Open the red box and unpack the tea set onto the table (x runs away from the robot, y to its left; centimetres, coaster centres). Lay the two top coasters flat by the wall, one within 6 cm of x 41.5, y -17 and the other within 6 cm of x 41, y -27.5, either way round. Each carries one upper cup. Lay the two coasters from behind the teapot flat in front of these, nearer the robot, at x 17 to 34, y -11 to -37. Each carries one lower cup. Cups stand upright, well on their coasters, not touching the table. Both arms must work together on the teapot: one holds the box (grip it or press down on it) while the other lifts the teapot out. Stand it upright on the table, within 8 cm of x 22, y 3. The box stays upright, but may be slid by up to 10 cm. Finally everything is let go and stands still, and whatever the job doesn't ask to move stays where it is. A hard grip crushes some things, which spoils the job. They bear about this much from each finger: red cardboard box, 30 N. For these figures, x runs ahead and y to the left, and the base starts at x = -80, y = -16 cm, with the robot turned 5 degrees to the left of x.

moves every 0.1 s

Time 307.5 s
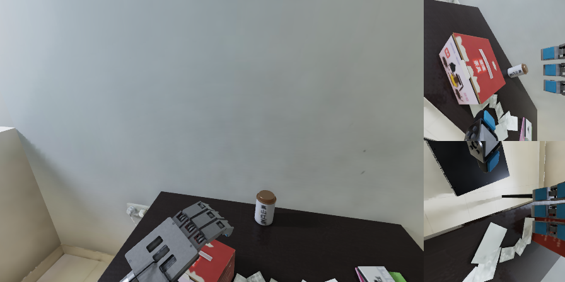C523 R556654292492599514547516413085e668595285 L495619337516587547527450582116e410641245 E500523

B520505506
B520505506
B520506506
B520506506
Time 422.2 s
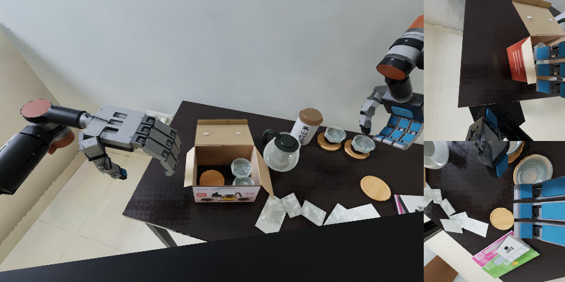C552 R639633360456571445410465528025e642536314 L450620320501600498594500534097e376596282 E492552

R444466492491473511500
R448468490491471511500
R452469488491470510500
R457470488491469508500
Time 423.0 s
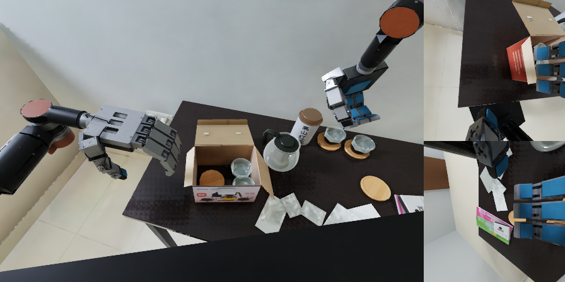C552 R602608350524541412432442454025e637526312 L450620320501600498594500534097e376596282 E492552

R475485493493463505500e489498503
R476490495493462504500e488502505
R476494497493461504500
R473500499494460506500
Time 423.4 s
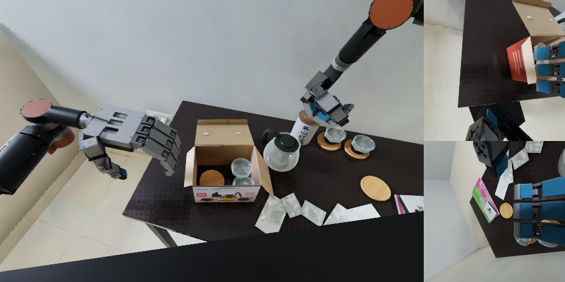C552 R592604348571536439474433431025e631529315 L450620320501600498594500534097e376596282 E492552

R471504501495460507500
R468508501495461508500
R464511502495461509500
R457515500495461510500
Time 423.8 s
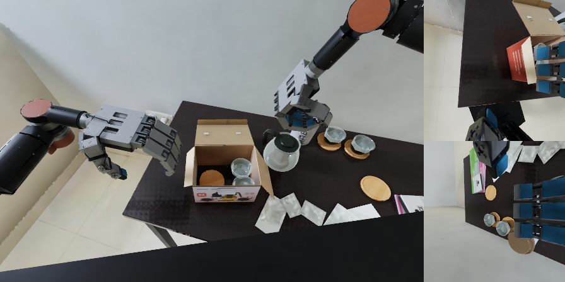C552 R580607350589542484522428434025e626536318 L450620320501600498594500534097e376596282 E492552

R451517499496462512500
R446518497497463515500
R440519493496463517500
R436517489496466519500
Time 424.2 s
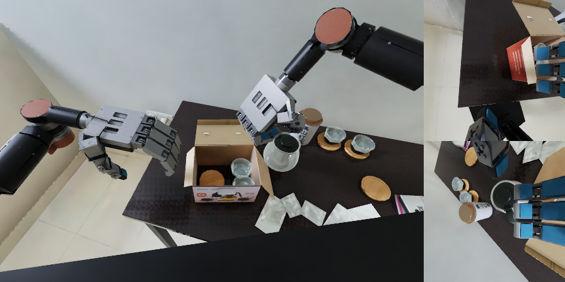C552 R552615349567564538574440471025e612550322 L450620320501600498594500534097e376596282 E492552

R434515486496469520500
R435514482496472520500
R437514479496476521500
R450519481497483517500
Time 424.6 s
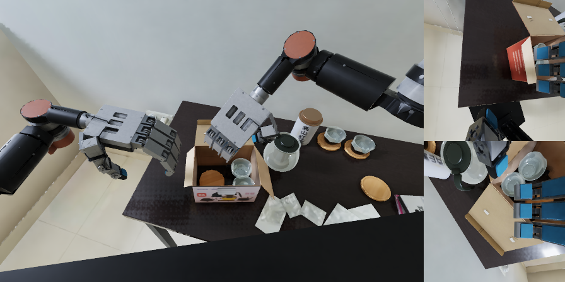C552 R527620343527579554593464506025e598560321 L450620320501600498594500534097e376596282 E492552

R463525484497488513500
R482515491498494507500
R497503496
hold
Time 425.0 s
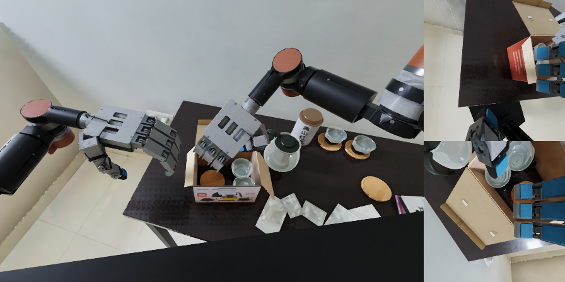C552 R518627339512583554595475517025e593567320 L450620320501600498594500534097e376596282 E492552

hold
hold
R498511499501498501493
R496521498502496502493
R497525498
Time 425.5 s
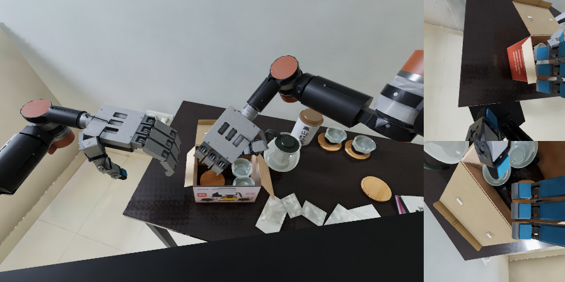C552 R517632339509582556595476519017e592570319 L450620320501600498594500534097e376596282 E492552

R499527499
R500527499
R501527499
R501527499
